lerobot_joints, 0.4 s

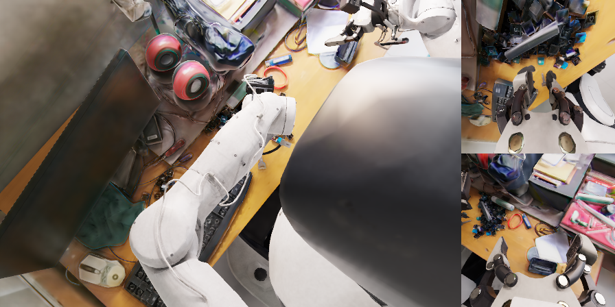R joints -130 -69 149 -121 -31 -50 48, 256 -455 167, 77 29 -57, 36 -93 1, 120. L joints 9 -101 13 -82 8 33 -70, 250 -144 60, 3 -7 -100, -88 -48 0, 22. Camera 202 71 1008, 8 -13 -99, -83 -55 0
{"right_j1.pos": -130.4, "right_j2.pos": -68.7, "right_j3.pos": 149.1, "right_j4.pos": -121.2, "right_j5.pos": -30.5, "right_j6.pos": -50.1, "right_j7.pos": 48.0, "right_grip.pos": 100, "left_j1.pos": 9.5, "left_j2.pos": -101.1, "left_j3.pos": 13.2, "left_j4.pos": -81.8, "left_j5.pos": 7.8, "left_j6.pos": 33.0, "left_j7.pos": -69.6, "left_grip.pos": 18}

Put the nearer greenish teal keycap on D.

{"right_j1.pos": -130.4, "right_j2.pos": -68.7, "right_j3.pos": 149.1, "right_j4.pos": -121.2, "right_j5.pos": -30.5, "right_j6.pos": -50.1, "right_j7.pos": 48.0, "right_grip.pos": 100, "left_j1.pos": 11.8, "left_j2.pos": -102.8, "left_j3.pos": 15.0, "left_j4.pos": -78.0, "left_j5.pos": 8.3, "left_j6.pos": 31.9, "left_j7.pos": -67.7, "left_grip.pos": 18}
